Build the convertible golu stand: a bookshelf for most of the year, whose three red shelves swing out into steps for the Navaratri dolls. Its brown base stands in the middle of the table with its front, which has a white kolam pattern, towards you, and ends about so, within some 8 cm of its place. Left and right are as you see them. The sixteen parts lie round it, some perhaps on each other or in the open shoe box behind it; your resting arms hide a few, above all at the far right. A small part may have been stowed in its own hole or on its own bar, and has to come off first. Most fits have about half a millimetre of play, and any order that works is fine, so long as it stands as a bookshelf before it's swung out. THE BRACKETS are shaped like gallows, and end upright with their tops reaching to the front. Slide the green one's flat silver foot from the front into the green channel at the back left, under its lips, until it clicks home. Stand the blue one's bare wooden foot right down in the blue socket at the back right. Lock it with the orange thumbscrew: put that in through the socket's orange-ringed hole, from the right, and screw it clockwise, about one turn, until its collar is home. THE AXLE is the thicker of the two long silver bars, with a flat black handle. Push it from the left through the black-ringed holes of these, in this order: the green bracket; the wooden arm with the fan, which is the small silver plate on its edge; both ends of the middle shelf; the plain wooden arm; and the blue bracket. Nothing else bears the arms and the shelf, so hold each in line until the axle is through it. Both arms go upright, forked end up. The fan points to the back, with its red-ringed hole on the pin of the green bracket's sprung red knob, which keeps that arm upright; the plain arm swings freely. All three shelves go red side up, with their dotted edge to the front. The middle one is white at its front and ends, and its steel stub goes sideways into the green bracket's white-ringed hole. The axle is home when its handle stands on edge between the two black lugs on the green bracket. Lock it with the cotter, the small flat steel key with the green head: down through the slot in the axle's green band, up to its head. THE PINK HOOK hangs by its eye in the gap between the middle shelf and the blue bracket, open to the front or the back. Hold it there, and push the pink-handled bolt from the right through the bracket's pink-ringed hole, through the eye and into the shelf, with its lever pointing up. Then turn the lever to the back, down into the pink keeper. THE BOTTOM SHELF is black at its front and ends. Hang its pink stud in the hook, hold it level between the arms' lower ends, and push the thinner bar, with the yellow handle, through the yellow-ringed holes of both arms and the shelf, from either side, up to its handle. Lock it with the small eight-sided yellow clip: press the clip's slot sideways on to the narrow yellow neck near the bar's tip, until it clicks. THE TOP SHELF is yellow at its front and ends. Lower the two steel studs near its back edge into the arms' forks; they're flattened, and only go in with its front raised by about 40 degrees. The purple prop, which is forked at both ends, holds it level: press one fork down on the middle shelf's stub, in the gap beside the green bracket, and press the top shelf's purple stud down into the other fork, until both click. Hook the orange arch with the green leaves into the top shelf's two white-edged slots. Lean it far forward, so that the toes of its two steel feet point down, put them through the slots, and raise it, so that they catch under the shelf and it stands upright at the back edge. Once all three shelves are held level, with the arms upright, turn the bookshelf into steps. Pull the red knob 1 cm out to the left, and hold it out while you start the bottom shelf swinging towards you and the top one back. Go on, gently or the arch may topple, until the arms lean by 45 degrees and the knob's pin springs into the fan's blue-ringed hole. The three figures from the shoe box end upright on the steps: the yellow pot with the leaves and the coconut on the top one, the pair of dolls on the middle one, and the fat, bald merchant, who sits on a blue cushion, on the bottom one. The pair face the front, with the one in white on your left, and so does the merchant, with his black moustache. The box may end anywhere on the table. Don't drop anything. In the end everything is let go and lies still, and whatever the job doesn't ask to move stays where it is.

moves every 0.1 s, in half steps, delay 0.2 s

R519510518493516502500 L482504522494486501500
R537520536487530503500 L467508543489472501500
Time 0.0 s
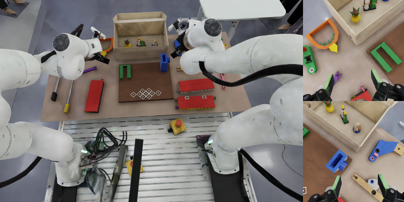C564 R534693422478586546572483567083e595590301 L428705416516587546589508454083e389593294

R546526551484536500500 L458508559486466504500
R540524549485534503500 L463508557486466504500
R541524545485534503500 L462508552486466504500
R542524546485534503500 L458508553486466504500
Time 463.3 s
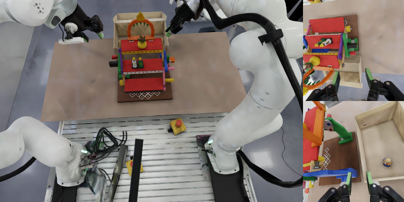C564 R518683443436574481500525597037e583599343 L438644393525595517404526494060e371597274

R469496571506494484500 L430508494500500484500
R476504548502496488500 L452504489502502488500
R484510544503494487500 L485502496e464514499
R481516551507492482500 L507502501e467508517
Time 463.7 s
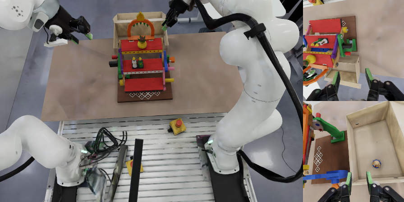C564 R514683454444581482499521598037e579605352 L427645392532593516406534494060e363600271

R466524568508492478500 L506502502
R477520543503496487500
R492532522503496487505
R498550509506494484505 Le470510511
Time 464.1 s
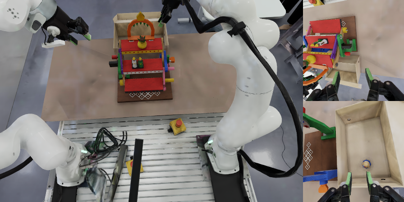C564 R509686465454587484497517598037e573614360 L427645392533593516406535494060e357602272

R483572512508492481500 Le463514516
R484552513505494488500
R496534507504496493500
R503528503504498493500
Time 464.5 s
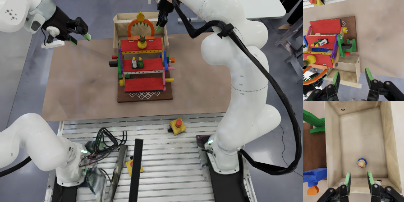C564 R507697467465592485495514599042e569619364 L427645391534593516407535495060e354603273

R495540496502498491500 Le473510517
R494536498504498493500 Le466512521
R499524502
R502518501503498497500
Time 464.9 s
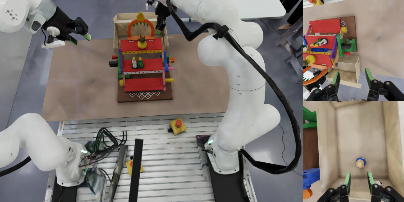C564 R506703467470594486494512599042e567621364 L427645392533593517406535494060e353603274

R498518499
R497518500501498496500 Le478508513
R498520499 Le475510518
R499518502501498496500
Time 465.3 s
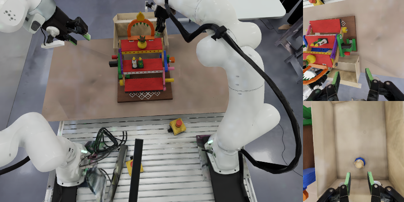C564 R506706467472595487493511599042e566621364 L427645392533593517406535494060e350604275

R499512502
R499508502
hold
hold
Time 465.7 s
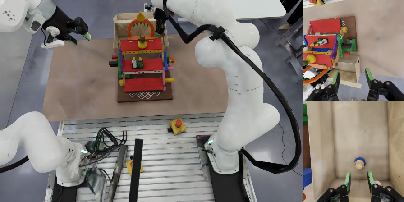C564 R506709467474596487492511599042e565622365 L427645392534593517406535494060e348606277

hold
hold
hold
hold
hold
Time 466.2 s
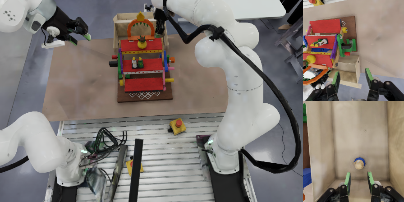C564 R506709467474596487492511599042e565622365 L427645392534593516406535494060e348606277

hold
R495522496
R492538494501500498500
R490542494
R491528495
R495518496
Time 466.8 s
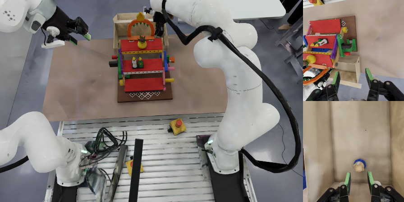C564 R505714466475596488492511599042e564623365 L427645392534593517406535494060e348606277

R497520497
R495520496498502499500
R497510497
R497508497
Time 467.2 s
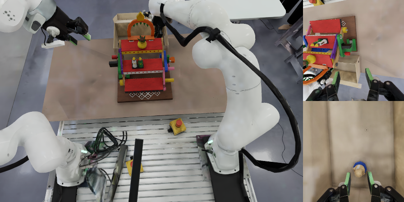C564 R504719466475596488492511599042e563624365 L427645392534593517406535494060e348606277

R498510499
R497516497
R496516499
R497508497502500501460
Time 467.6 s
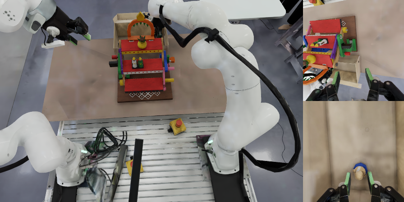C564 R503721465476596487493511599042e562625366 L427645392534593517406535494060e348606277

R498502499502500501460
R500498497500500500461
R501498496500500500471
R500498497500500500479
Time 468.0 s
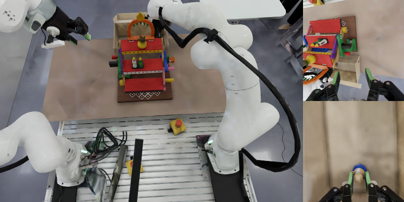C564 R503723465476596488493510599025e562626366 L427645392534593517406535494060e348606277

R501498498500500500480
R501498498500500500480
hold
hold
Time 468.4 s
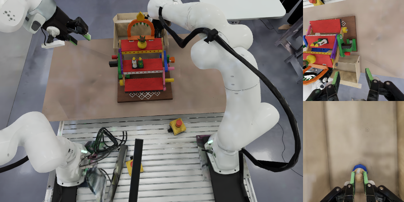C564 R503723465475596488493510599021e562626366 L427645392534593517406535494060e348606277

hold
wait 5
R500454500
R500408500
R501382496
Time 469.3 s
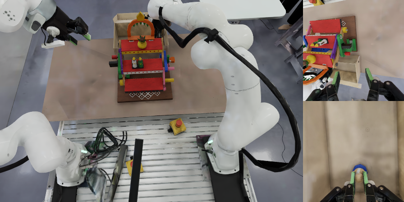C564 R503722465475596488493510599021e562625365 L427645392534593517406535494060e348606277

R501398496497500500490
R503422497
R505418497498502499490
R527416473498512499490
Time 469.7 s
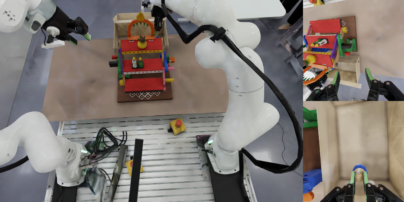C564 R503701465475596488493510599021e564619361 L427645392534593517406535494060e348606277

R547422453498518499490
R565436434500522500490
R568442431500524500490
R566448427500526500490
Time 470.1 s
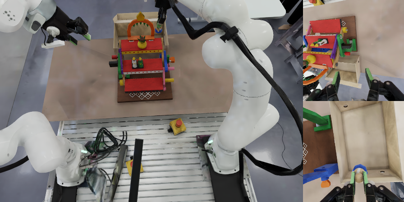C564 R510684459474596489502511599021e569610354 L427645392534593517406535494060e348606277

R566446427500526500490
R552454434503522500490
R539464441501518498490
R529474449500516500490
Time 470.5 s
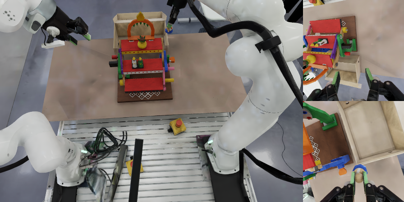C564 R523671445473596494520511597021e580597336 L427645392534593517406535494060e348606277

R518482469500510500490
R519480461502510501490
R517480449500514500490
R521472434500516500490
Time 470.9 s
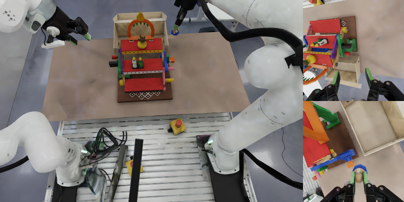C564 R529666435472596497529511595021e588592323 L427645392534593517406535494060e348606277

R516480456501510498490
R503490459501510498490
R497496448500516500490
R499486426500518500490
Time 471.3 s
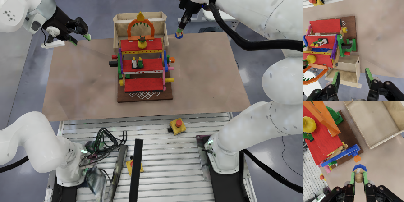C564 R532661425472596500538511592021e595590311 L427645392534593517406535494060e348606277

R505488450500512500490
R493498458500510500490
R484502450500514500490
R481496426502518501490
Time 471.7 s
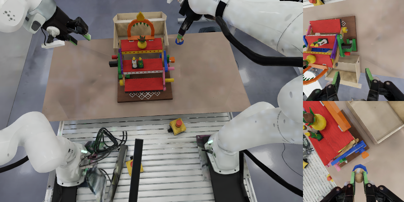C564 R532659413473596503546511588021e601590301 L427645392534593517406535494060e348606277

R493494450503512500490
R493502458500510500490
R484504450498514499490
R479498428500518500490
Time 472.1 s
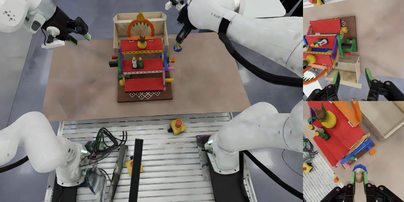C564 R529659402473596506554510583021e605592291 L427645392534593517406535494060e348606277

R489494451502512501490
R491500458502510501490
R484502450499514502490
R478498427500518500490
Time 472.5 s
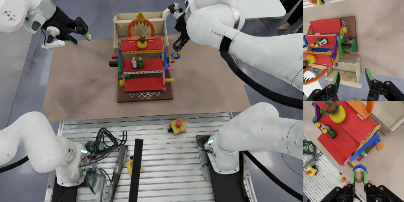C564 R527659391474596508562510578021e608595282 L427645392534593517406535494060e348606277

R490496450502512501490
R485506459500512500490
R473514454499516502490
R465514439500516500490
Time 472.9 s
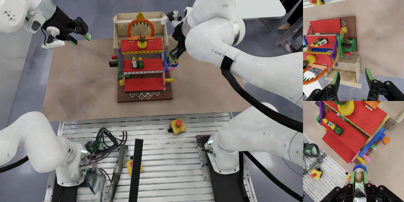C564 R524659380475596511569510571021e610599273 L427645392534593517406535494060e348606277

R462526455502514501490
R454540477499512502490
R455540488500510500490
R454540498500508500490
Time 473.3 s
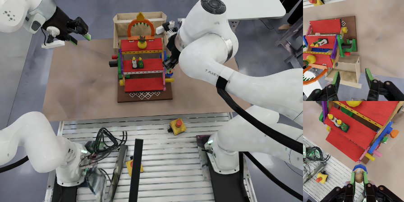C564 R517664370476596514576510564021e610601268 L427645392534593517406535494060e348606277

R454540506499508502490
R460540508
R461538512500504500490
R462532508502504501490
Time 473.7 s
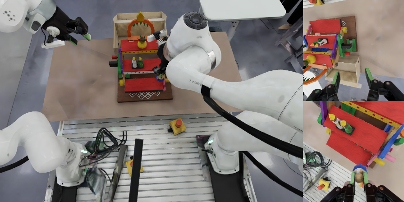C564 R508673369477596515580510560021e605598272 L427645392534593517406535494060e348606277

R458538507500504500490
R475522508
R481512507499504502490
R482512503
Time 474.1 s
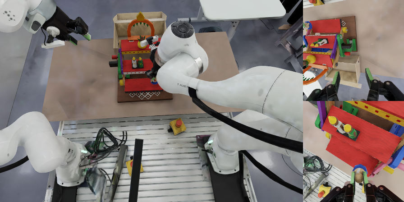C564 R501681371478596516581509558021e599595277 L427645392534593517406535494060e348606277

R477520502e488490527
R482518506e488490527
R485510506
R486506504500502500490
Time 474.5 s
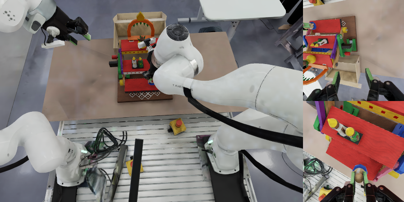C564 R498684371477596516582510557021e597594280 L427645392534593517406535494060e348606277

R485508503
R486510504500504500490
R488510505
R492504504
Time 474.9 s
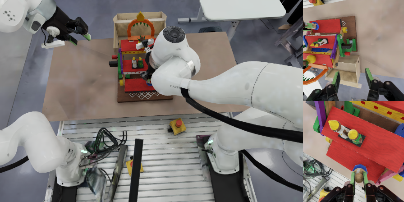C564 R496686372478596516582510556021e595593283 L427645392534593517406535494060e348606277

R494498501
R496496502
hold
hold
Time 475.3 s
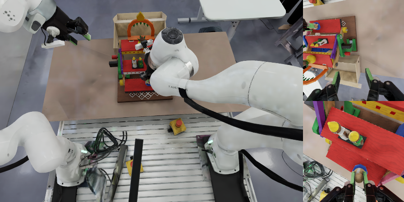C564 R495687372477596517583510555021e594593284 L427645392534593517406535494060e348606277

hold
hold
hold
hold
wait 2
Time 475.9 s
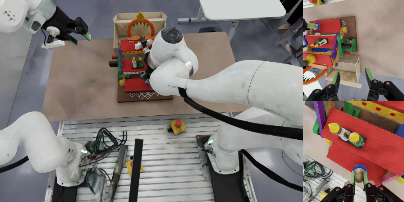C564 R495687372478596516583510555021e594593284 L427645392534593517406535494060e348606277

R500506500
R500512500
R500512500
R500512503
R500512500
R499512502501500498490
R499512502
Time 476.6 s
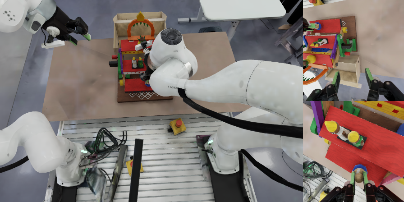C564 R495689372478596516583510555021e593593285 L427645392534593517406535494060e348606277

R500512503
R500510503
R502512501
R500512500500498500490
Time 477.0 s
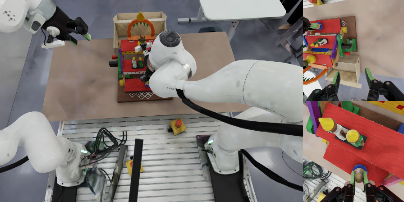C564 R495692373479596516583509555021e592592286 L427645392534593517406535494060e348606277

R500512500
R499506502
hold
hold
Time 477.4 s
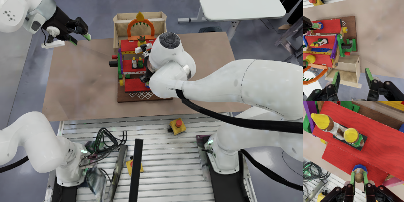C564 R495693373479596516583509555021e592592287 L427645392534593517406535494059e348606277

hold
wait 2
R500500500500500500514
R500500500500500500514
R500500500500500500514
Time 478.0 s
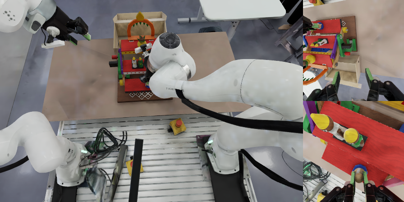C564 R495693373479596516583509555021e592592287 L427645392534593517406535494059e348606277

R500500500500500500507
hold
hold
hold
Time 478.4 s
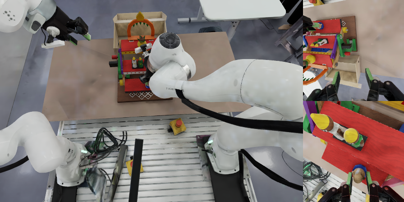C564 R495693373479596516583509555035e592592287 L427645392534593517406535494059e348606277

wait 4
R505472494
R511442491
R531420484
R545424483
R570440488
R586446491
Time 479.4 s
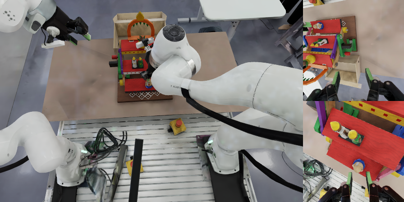C564 R498682371479596517583509555035e597594280 L427645392534593517406535494059e348606277

R586460496498500506500
R572470501498500512500
R565478507497500513500
R540486502499500507500
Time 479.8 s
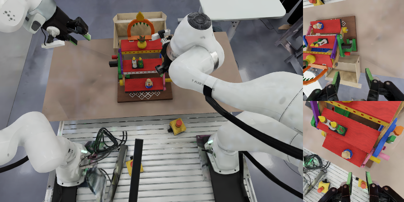C564 R514672371476596516583511555035e607600269 L427645392534593517406535494059e348606277

R540488508499498510500
R548490517499498517500
R570486525498500524500
R545490512498500514500
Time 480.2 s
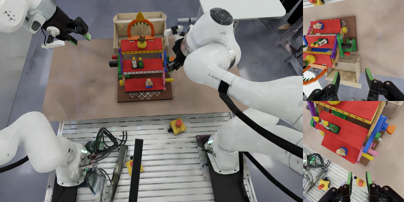C564 R524669373469594516582518555035e613604264 L427645392534593517406535494059e348606277

R539494512500500513500
R549492523499500517500
R566488527498498524500
R545492512497498516500
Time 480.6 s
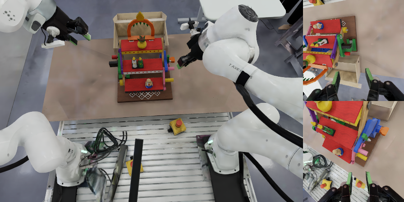C564 R534667378458589515579528554035e618608261 L427645392534593517406535494059e348606277

R531492510498498512500
R529494512499500510500
R534494513500500513500
R526494506499498510500
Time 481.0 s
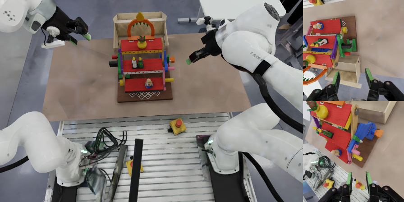C564 R543665382448584515575537554035e622610260 L427645392534593517406535494059e348606277

R519496503499498507500
R516496503498500506500
R513496503499500504500
R513496503501500506500
